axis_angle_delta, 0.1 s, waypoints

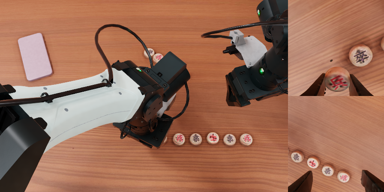R 295 -179 96, 4 18 -98, 36 -92 -16, 57. L 231 21 37, 6 -7 -100, -47 -88 4, 23. Camera -7 20 707, 44 1 -90, 1 -100 0

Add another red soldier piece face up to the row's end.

right position: 1.2 -2.6 -1.2; rotation: -0.96 0.23 -0.17 11.1; gripper: 5.8
left position: 0.2 0.8 -1.4; rotation: 0.87 -0.13 -0.48 4.2; gripper: 0.0
